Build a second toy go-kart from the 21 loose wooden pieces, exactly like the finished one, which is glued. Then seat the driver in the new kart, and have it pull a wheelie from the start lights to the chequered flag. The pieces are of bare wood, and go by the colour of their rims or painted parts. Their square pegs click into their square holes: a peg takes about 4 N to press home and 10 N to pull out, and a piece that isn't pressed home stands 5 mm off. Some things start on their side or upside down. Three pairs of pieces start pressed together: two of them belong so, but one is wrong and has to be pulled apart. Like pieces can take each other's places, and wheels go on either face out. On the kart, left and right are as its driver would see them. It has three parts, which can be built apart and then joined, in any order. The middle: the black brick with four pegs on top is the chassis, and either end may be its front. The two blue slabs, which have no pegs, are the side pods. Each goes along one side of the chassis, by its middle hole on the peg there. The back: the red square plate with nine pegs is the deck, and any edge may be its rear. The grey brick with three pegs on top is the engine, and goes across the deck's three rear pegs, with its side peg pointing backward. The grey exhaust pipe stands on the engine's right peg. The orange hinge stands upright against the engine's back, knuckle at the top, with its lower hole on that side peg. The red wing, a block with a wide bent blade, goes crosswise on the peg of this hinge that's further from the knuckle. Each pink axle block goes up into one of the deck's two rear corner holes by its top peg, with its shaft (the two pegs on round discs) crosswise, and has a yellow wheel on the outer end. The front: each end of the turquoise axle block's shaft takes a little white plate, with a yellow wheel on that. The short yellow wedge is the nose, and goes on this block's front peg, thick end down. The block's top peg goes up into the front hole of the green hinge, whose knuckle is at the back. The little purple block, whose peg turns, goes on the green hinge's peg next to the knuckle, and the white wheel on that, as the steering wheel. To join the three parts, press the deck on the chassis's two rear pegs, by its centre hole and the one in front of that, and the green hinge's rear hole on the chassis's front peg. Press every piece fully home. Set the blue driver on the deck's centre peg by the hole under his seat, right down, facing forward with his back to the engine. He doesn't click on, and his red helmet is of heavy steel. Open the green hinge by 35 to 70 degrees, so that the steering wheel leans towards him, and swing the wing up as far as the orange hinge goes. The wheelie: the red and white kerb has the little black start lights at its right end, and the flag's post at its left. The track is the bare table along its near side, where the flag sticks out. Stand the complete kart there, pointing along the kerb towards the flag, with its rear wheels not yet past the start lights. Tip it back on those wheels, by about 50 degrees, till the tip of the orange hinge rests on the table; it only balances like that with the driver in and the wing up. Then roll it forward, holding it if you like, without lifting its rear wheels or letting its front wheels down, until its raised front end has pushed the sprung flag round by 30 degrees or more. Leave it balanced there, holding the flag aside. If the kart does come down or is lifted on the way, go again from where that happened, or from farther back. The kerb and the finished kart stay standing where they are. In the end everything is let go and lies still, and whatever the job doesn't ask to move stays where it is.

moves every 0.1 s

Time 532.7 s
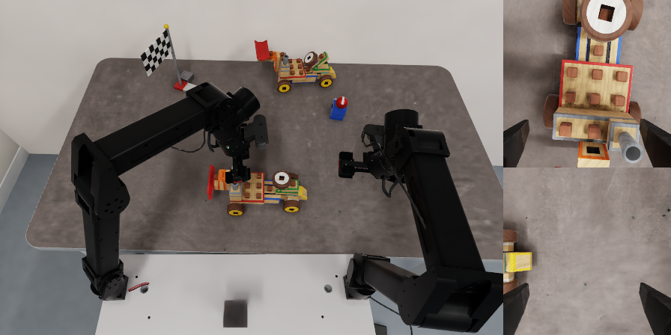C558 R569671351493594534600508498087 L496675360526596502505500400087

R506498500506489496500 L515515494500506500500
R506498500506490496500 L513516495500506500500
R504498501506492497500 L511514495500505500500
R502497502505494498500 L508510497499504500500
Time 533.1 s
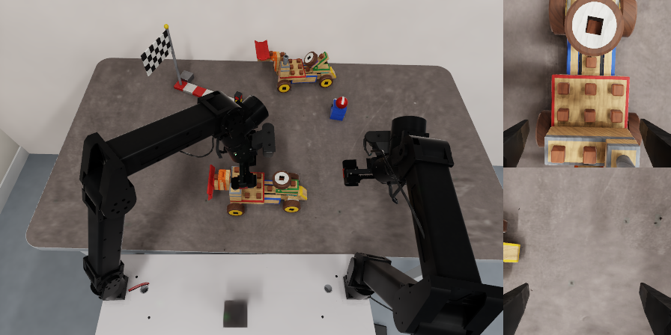C558 R571672350495593536600503508087 L500680359526596500500501400087

R501497503505495499500 L506509498
R501497502504496499500 L505509498
R500497502504496499500 L505510498
R500497502504496499500 L505511498
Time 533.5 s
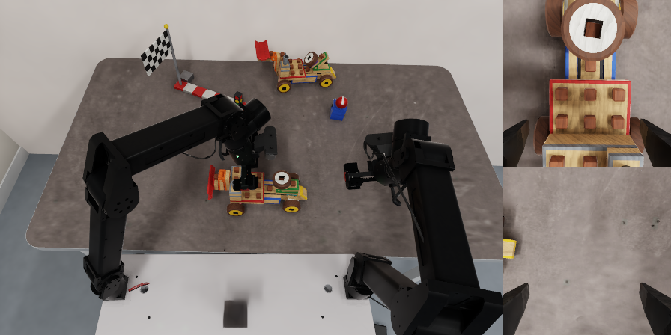C558 R572672349495593538599500512087 L501682359526596500499501400087

R501497503504496499500 L505511498
R501497503505496499500 L504510498
R500496503504497500500 L503507498
R499496504504498501500 L503505498
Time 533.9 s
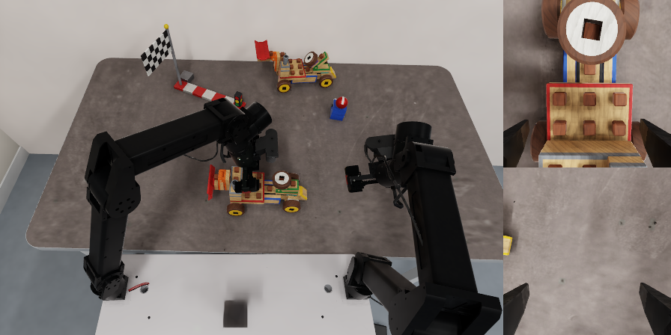C558 R573672349496592539599499514087 L502685358526596500498501400087

R498496505503498501500 L502504498
R498496505503499501500 L502504498
R498495504503499501500 L502503498
R498495504504499501500 L502503498
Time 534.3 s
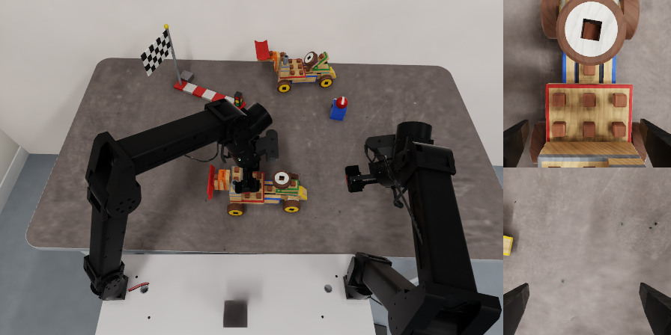C558 R573672349495592539599499515087 L502685358526597500498500400087

R498496504503499501500 L501502499
R499498503
hold
hold
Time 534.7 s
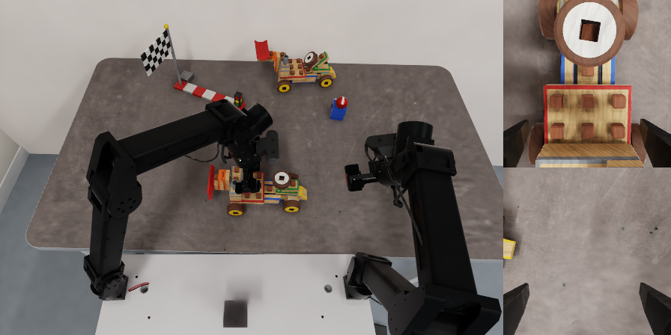C558 R573672350494591541599499515087 L502685358526596499498500400087

hold
hold
L502506499
L504511498
L506519498
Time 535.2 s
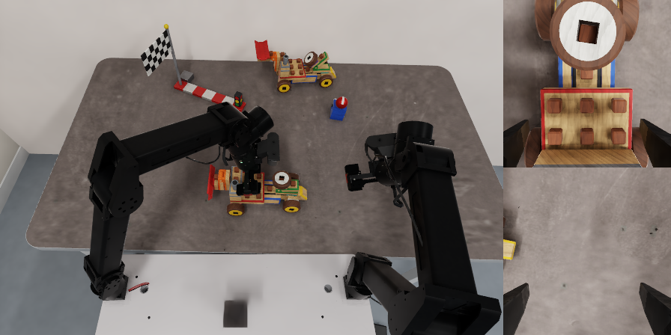C558 R573671350494591541599499516087 L503688358526596499497500400087

L507522498
L506519500
L505514501
L503508502
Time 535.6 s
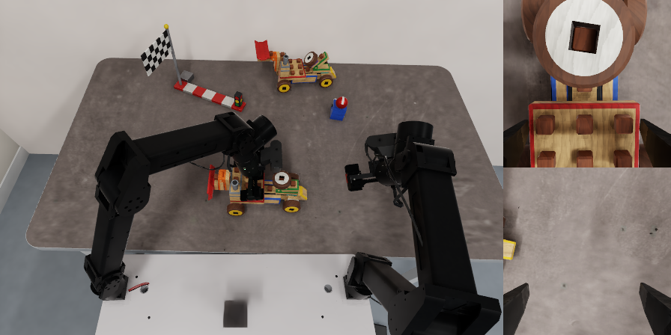C558 R573671350494591541599499516087 L505695357527596499497499400087

L501505501
L500502500500500500460
L499501500500500500460
L499501500500500500460
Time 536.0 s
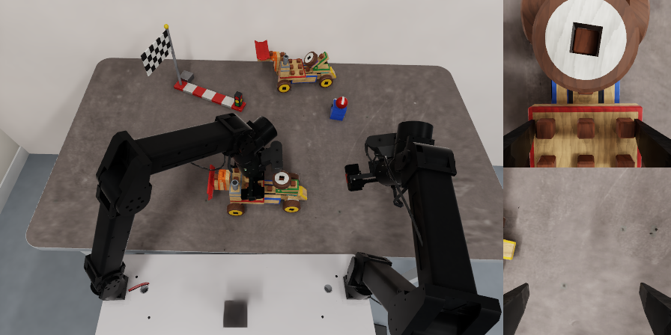C558 R573671350494591541599499516087 L506696357527596499497500400077

L499501500500500500460
L500501499500500500460
L500498499
L499496500
L499492500
L499488500
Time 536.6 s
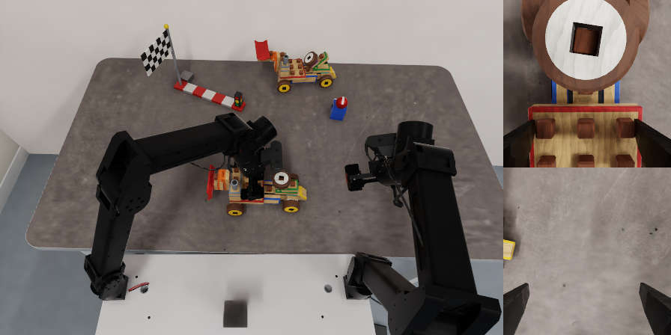C558 R573671350494591541599499516087 L505695357526596499497499400077

L500483500
L502479501
L503478502
L503478502502500498490
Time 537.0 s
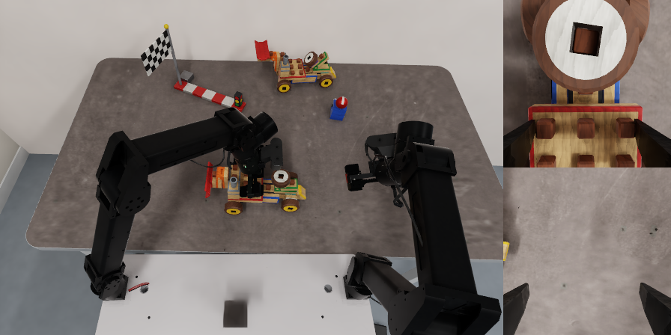C558 R573671350494591541599499516087 L505692357524597497497498400077

L503482502502500497490
L503486502502500497490
L503489502502500497490
L503489502
L503489502502500497490
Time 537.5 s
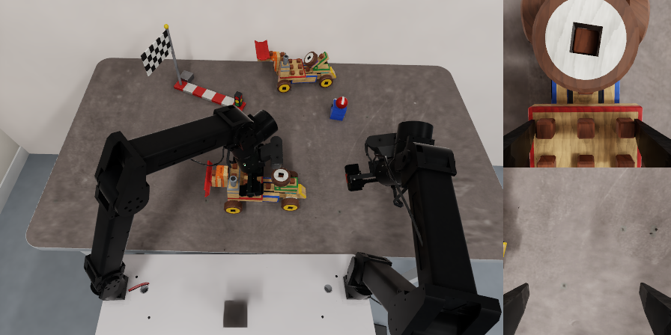C558 R573671350494591541599499516087 L504690357525597497497498400077

L503489502502500497490
L503492502
L503496502
L502497501
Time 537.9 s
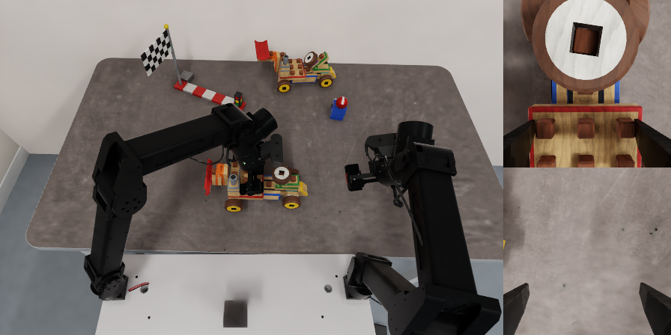C558 R573671350494591541599499516087 L505688357526597499497499400077

L502498500
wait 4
L498496502499497501490
L496492504499495501490
L490495509498489503490
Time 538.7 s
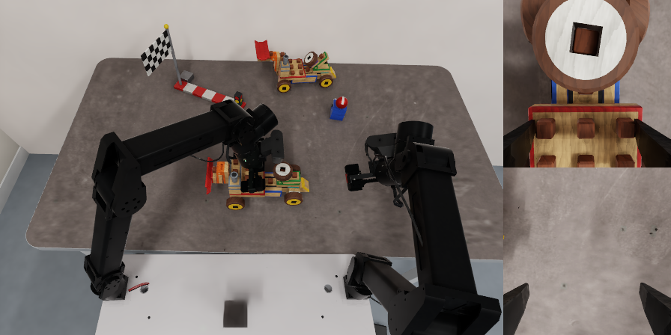C558 R573671350494591541599499516087 L505685358527596500501499400077

L483501513497483504490
L479503516497479505490
L478504517497478505490
L478504516496478505490
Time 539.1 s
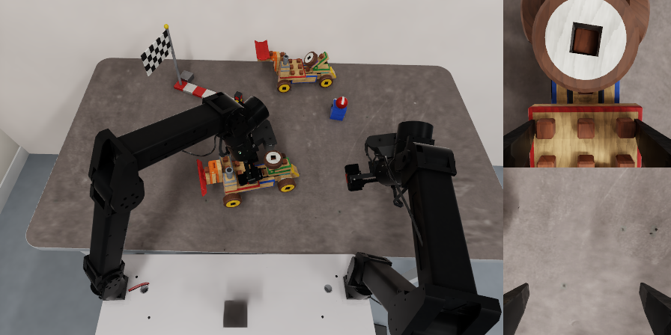C558 R573671350494591541599499516087 L500685363524597502522496403077

L479503516497478505490
L479503516497477505490
L478505515497477505490
L477506514497477505490
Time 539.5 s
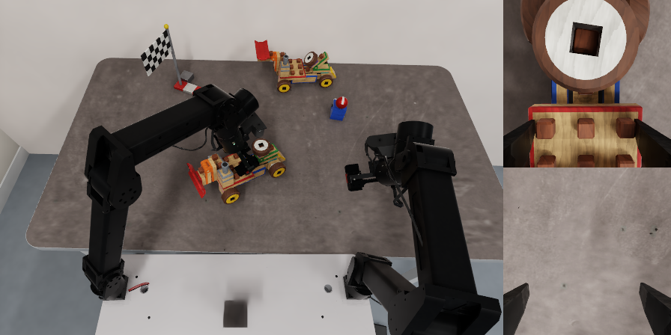C558 R573671350494591541599499516087 L492684369520598504552493415077

L476506514497478505490
L476506513497478505490
L476506513497477505490
L475506513497477505490
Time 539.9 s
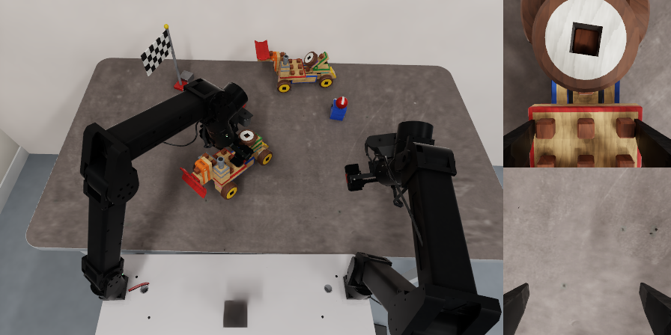C558 R573671350494591541599499516087 L484685374517598506573492432077

L475506512497477505490
L474506512497477505490
L475506511497478505490
L474506511497478505490
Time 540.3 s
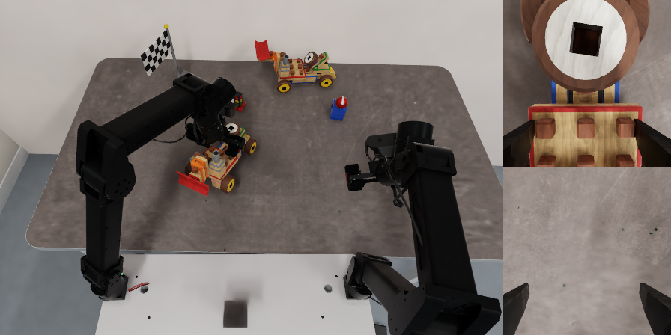C558 R573671350494591541599499516087 L477685379513599507589491456077

L474506511497477506490
L473505510498477506490
L473505509498477506490
L472505508498477505490
